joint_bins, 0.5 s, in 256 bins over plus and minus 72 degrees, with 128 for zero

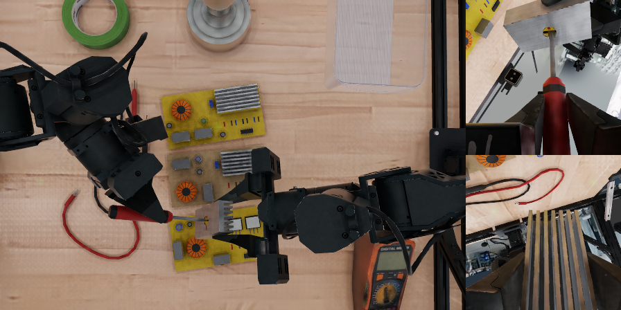R joints 11 90 46 18 0 -161, -82 -13 167, -17 88 -44, -95 -3 31, 44. L joints 12 88 51 -2 59 -76, -70 76 202, -75 -57 -33, -5 -45 89, 17. Camera -4 -11 704, 3 -4 -100, 1 -100 4

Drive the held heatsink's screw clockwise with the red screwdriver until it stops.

128 128 128 128 128 128 0 123 134 156 77 111 177 0
